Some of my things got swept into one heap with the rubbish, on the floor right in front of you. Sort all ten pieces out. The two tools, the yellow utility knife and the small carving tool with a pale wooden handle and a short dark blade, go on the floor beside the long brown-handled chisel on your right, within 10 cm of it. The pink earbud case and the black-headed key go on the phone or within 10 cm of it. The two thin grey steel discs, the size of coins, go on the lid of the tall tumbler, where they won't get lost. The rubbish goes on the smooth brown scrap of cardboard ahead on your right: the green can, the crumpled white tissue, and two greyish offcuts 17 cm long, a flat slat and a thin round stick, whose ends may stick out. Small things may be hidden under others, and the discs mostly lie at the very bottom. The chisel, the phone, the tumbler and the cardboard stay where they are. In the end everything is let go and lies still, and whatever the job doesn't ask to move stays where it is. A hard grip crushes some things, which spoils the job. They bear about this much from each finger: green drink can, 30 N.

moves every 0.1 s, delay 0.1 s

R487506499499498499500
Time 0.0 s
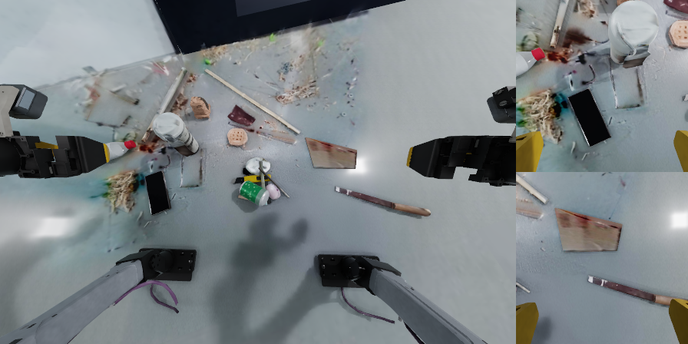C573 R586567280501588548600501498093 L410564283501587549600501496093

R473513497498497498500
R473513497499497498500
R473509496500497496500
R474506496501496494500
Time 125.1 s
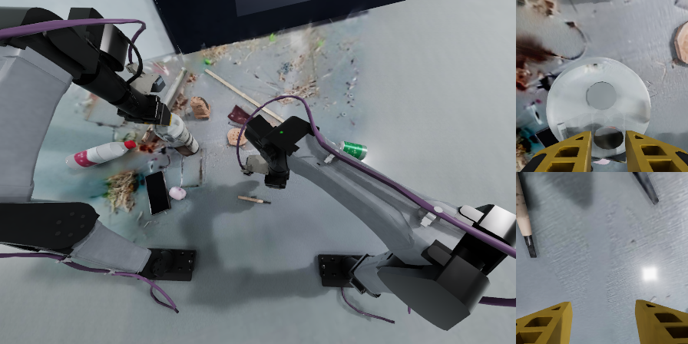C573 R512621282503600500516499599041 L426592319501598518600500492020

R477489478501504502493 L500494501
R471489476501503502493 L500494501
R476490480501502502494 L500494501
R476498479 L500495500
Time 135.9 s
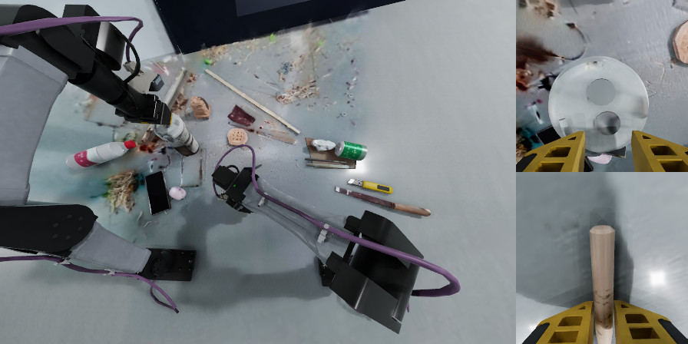C573 R492642265501600499519501598010 L426591318501598519600500492030

hold
hold
R502499499
R502499499
hold
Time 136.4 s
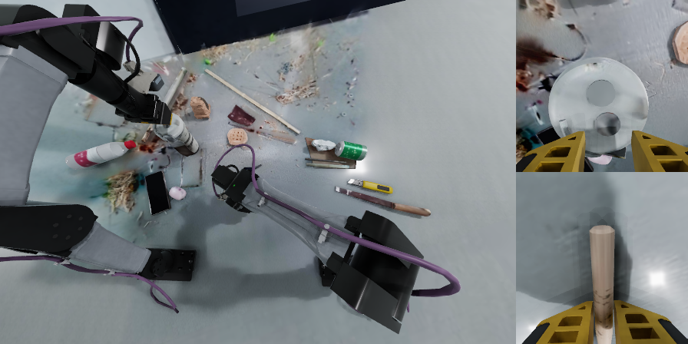C573 R492642265501600499519501598010 L426591319501598519600500492030

hold
R501487499 L501483500505500500500
R500475499 L503467500510500499500
R503462500 L516463495510502499500
R507454499 L529462490511504499500
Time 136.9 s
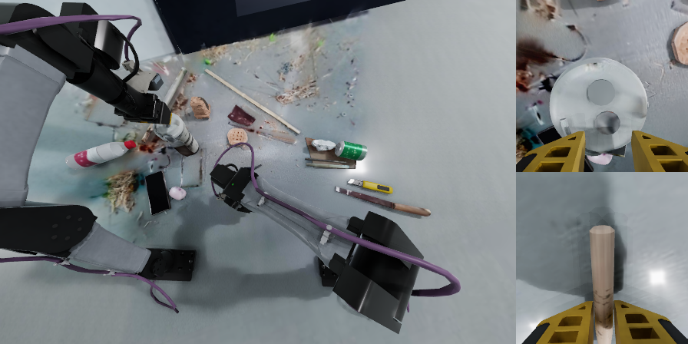C573 R492639265502600499519501598010 L427589319502598522600500491030

R512448498 L540467484508506500500
R510456498 L529479487505503500500
R522460498502501503500 L520491489501503502520
R534467498502502503500 L515498490499505503520
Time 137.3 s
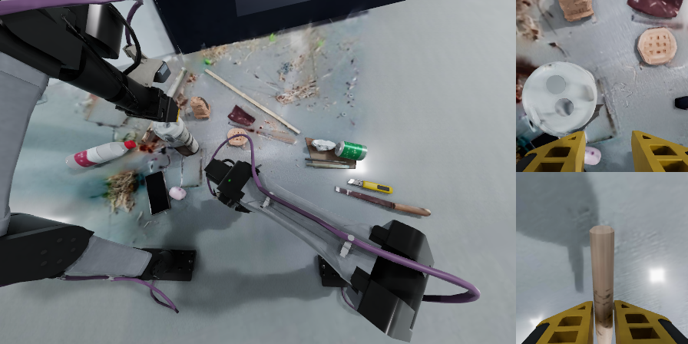C573 R493630265503600498518502598010 L439581315506595530598500481034

R546470497 L518501488499509504511
R550477496 L523504486498512505500
R550485495 L522506485497515507500
R550491494 L519506486498515507500
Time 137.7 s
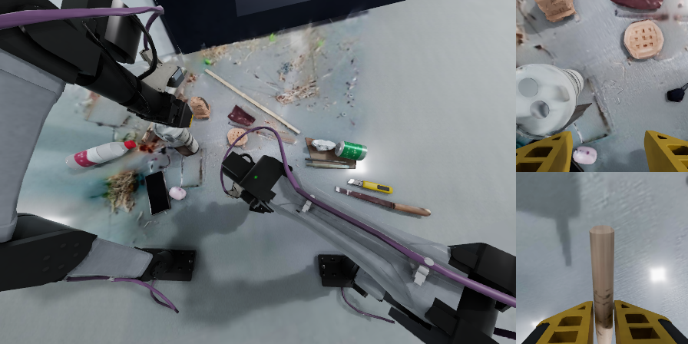C573 R506623264502600498520501598010 L446582313508596528596501471049

R533494497 L510505489498511506500
R530494499503500503500 L509509489497511507500
R533494499503499503500 L510509490497512507500
R543496498503500503500 L515513488496514508500
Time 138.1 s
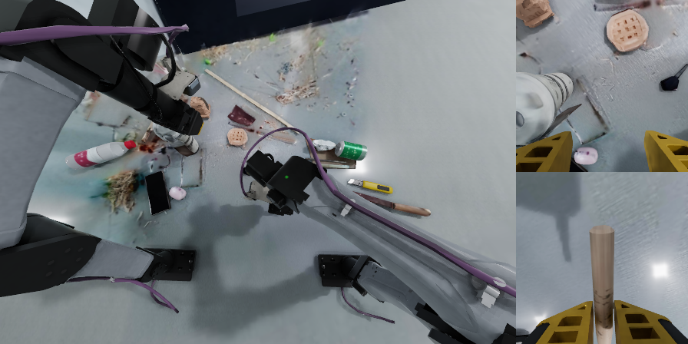C573 R518623263504600496520503598010 L452583310509596525591503458049

R530494501504500504500 L510512491496511507500
R529494501505499504500 L508516491495511508500
R531496500504499504500 L508520492494512509500
R542498498504500503500 L512525490493515510500
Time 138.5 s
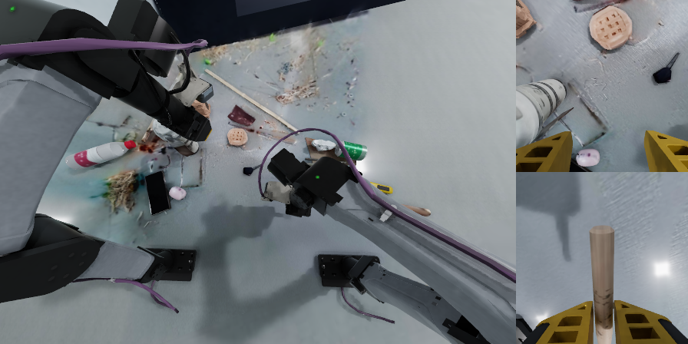C573 R529622262504600495521504598010 L458584308510597523585504447049

R531497501504500503500 L509524492493512509500
R529497500505498503500 L508529493492512510500
R533498499504498503500 L507531494491512510500
R543500497504499502500 L511534492491515511500
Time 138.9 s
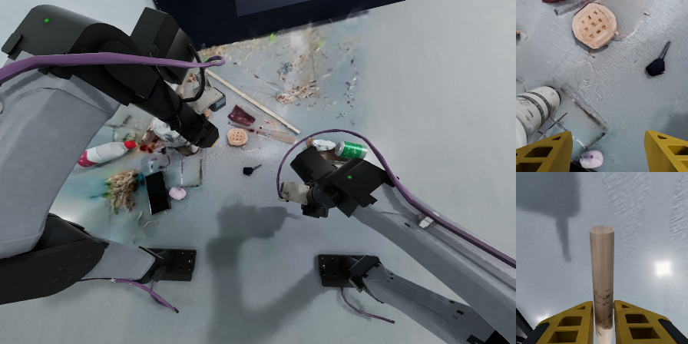C573 R540622261503600495523504597010 L463587305510597520577506436049

R531498499504499503500 L508530493492512510500
R530499498504497502500 L507530493492512509500
R534500497503497501500 L507530494492513509500
R544501495503498501500 L511533492491515510500
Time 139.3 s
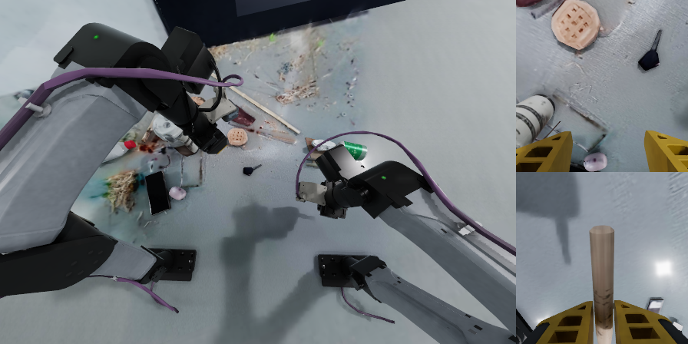C573 R552622261501600496524503597010 L467592304508599515567506426049

R532499496503498501500 L509530493492512509500
R531500494503496501500 L509529492493513508500
R534501493502496500500 L509528493495514507500
R543502491 L512531492495516507500
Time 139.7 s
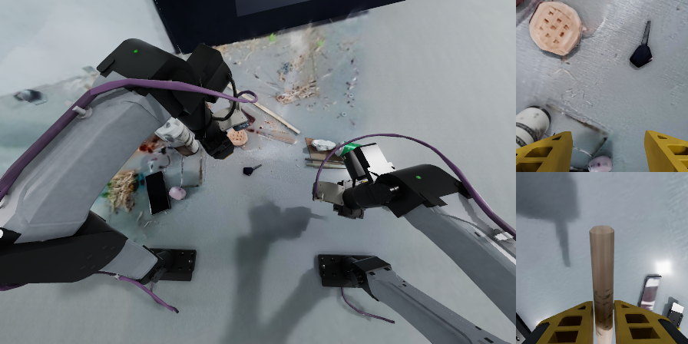C573 R563622261500600497525503597011 L472597301506599510556505417049

R531501493502497500500 L510528495496512507500
R531501492502496500500 L510529496496513506500
R534502491501496500500 L511531497496514506500
R543502490 L513534495495516507500
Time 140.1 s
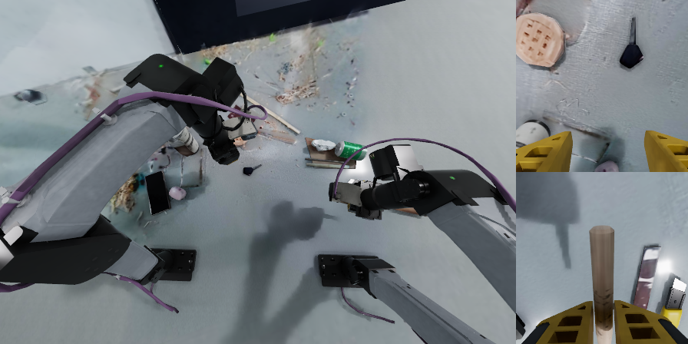C573 R574622261500600498526503597011 L476601299506600508544505411049

R529501491502496500500 L510530496496512506500
R527504491502495500500 L510531495496513506500
R530507492502495500500 L510531494496514506500
R540509492502497500500 L514533494495516506500
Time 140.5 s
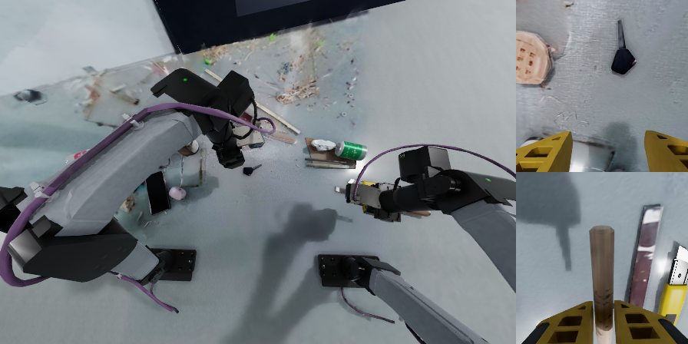C573 R586622259499600497526503596011 L480606298505600506532504405049

R528508496502496500500 L510530494495512506500
R520521499502495500500 L511534493495513506500
R516530500502495499500 L511534493495514505500
R517535499502497499500 L512537492495515505500
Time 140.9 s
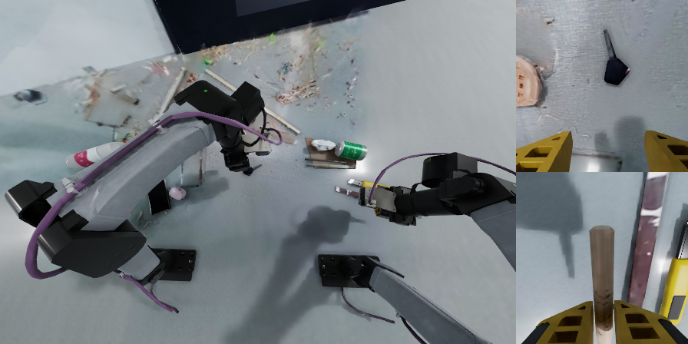C573 R595625257498600497526503597011 L485611297504600505519504402049

R514528501503498499500 L510534493495513505500
R510521504504498498500 L506534494495509504500
R505517504504499498500 L503533495496506504500
R503517502503500499500 L501534495496504504500
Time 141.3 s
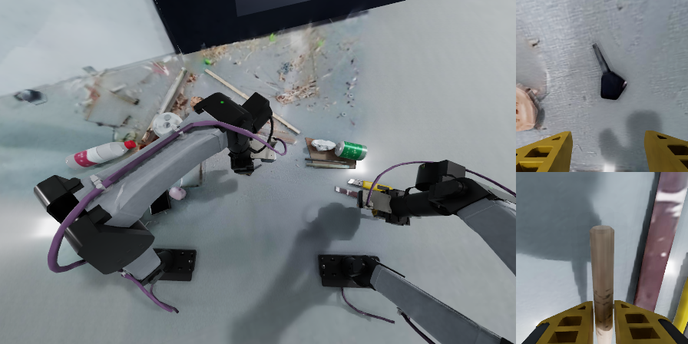C573 R599633257498600497524504597011 L489617296504600504507504400049

R502515500 L501533495496503504500
R501513500 L502530495496502504500
R501512499 L501528495496502504500
R500512498 L501527494495502504500
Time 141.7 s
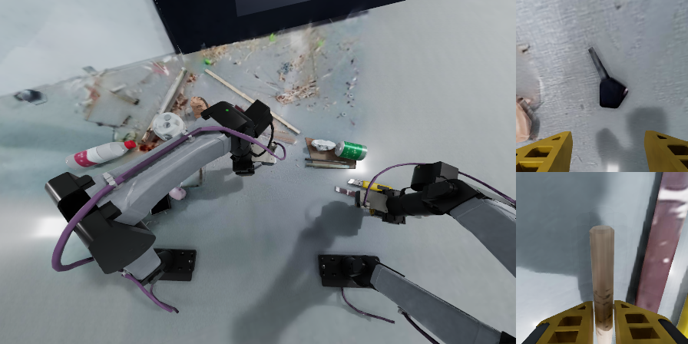C573 R599636257498600498523503597011 L489621296504600504505504400049

R500512498 L500527494495502504500
R500512498 L499528494495502504500
R500510498 L499526493495502504500
R500507498 L498523493495501504500
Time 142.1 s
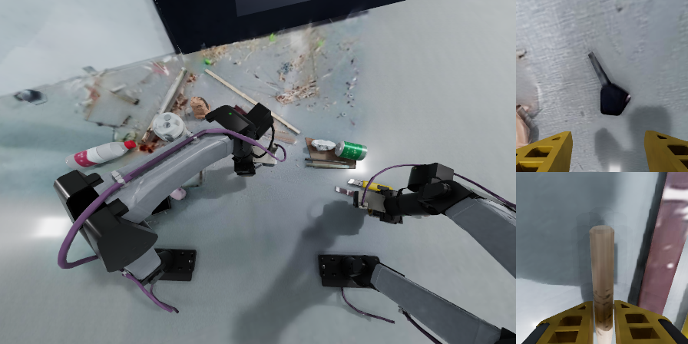C573 R599638258498600498523502597011 L490624296504600504503504400049

R500506497 L498520493495501504500
R499505497 L498519492495501504500
R499505496 L498519492495501504500
R499505496 L497518492495501505500
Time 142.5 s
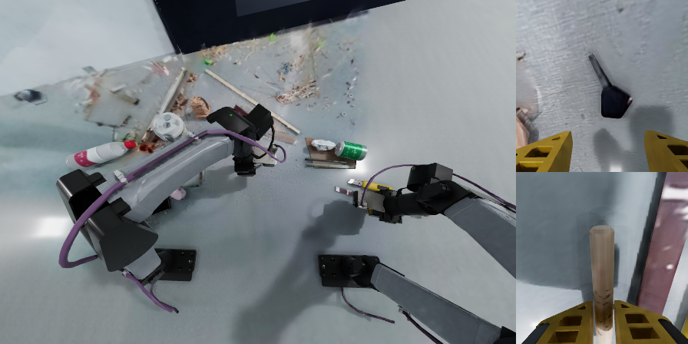C573 R599638258499600498523502597011 L490625296505600504503504400049

R499505496 L497518492495501505500
R499505496 L497517492495500504500
R499505496 L497518492495500504500
R500504497 L497518492495500505500
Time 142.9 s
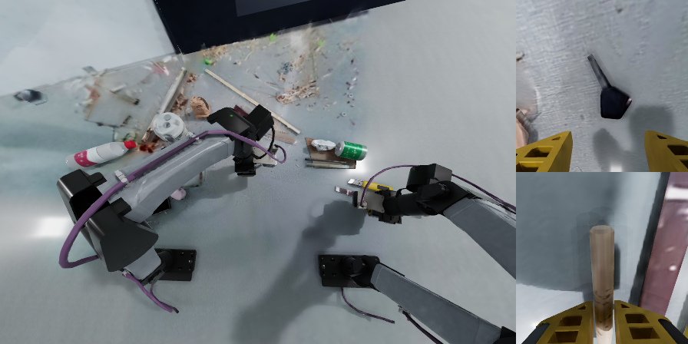C573 R599639257498600498524502597011 L490625296505600504503504400049

L497517492495500504500
R501499502 L497517493495500504500
R500499502 L497517493495500504500
L497516493495500504500
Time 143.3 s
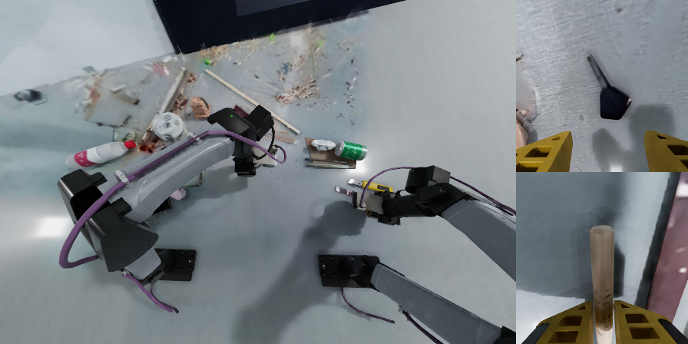C573 R599640257498600498524502597011 L490625296505600504503504400049

L497517492495500504500
L497517492495500504500
L497517493495500504500
L497516493495500504500
L497516493495500504500
L497516493495500504500
L497516493495500504500
L497516493495500504500
L497515493495500504500
L497510494496500503500
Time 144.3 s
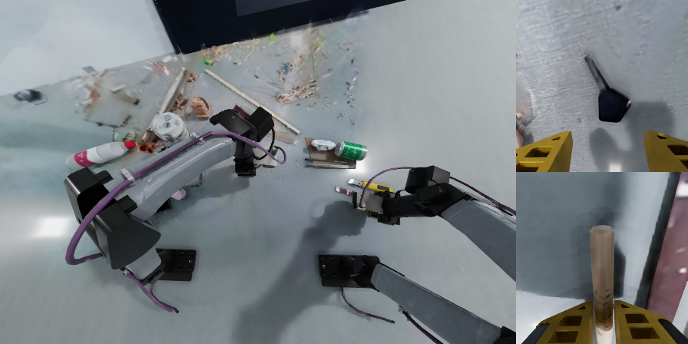C573 R599640257499600498524502597011 L490628295503600503503503400049

L498504495497500502500
L498501495
L498500496
L498500496
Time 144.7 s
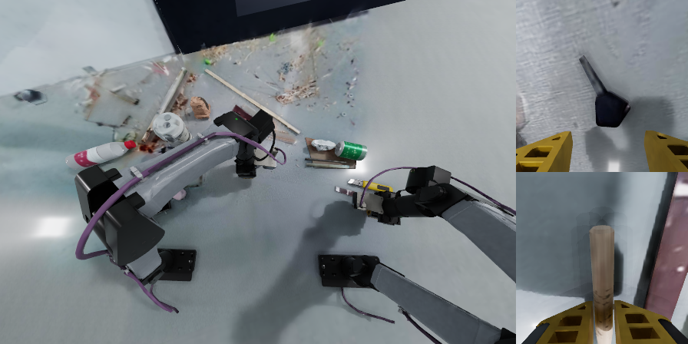C573 R599640257499600499524502597011 L490629295502600501502501400049

R500500500500500500514 L497509495
R500500500500500500511 L497517495
R500500500500500500506 L497520495
L500519498
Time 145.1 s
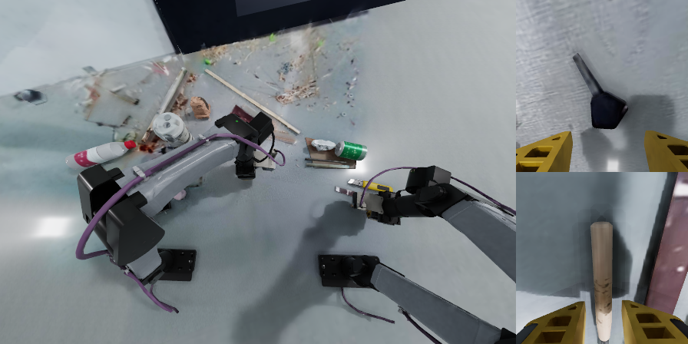C573 R599640257499600499524502597022 L489632294501600500502500400049

L502516501
L503514501
L502513500
L502511500
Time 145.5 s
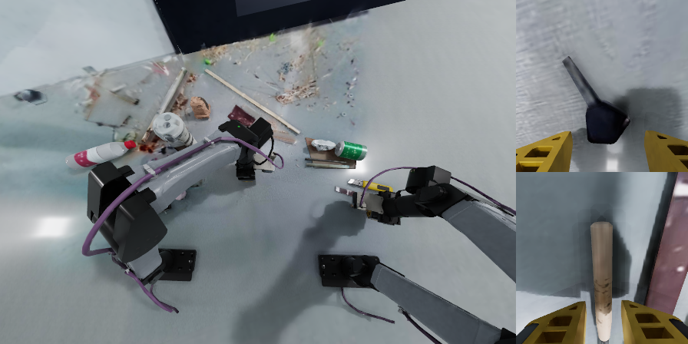C573 R599640257499600499524502597021 L489636294501600500502500400049

L501511500
L501511500
L501511499
L501508499
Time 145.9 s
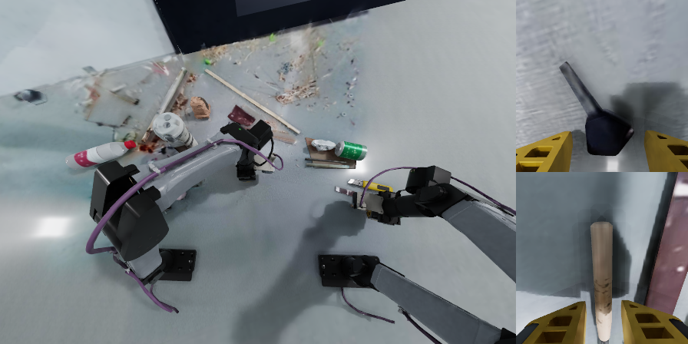C573 R599640257499600499524502597021 L489639294501600500502500400049

L501506499
L501504499
L500503498
L500503498
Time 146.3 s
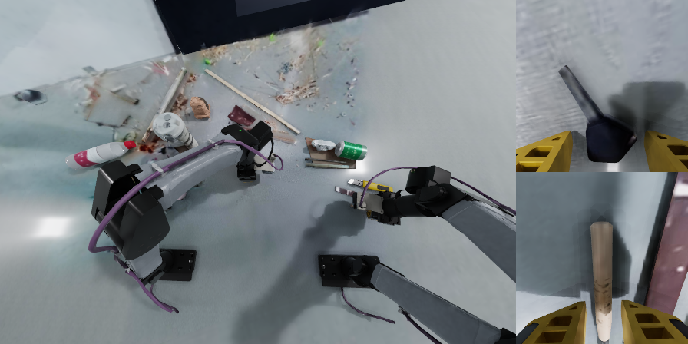C573 R599640257499600499524502597021 L489640294501600500502500400049

L500503498
L500503498
L500503498
L500503498
L500503498
L500503498
L500503498
L500502499
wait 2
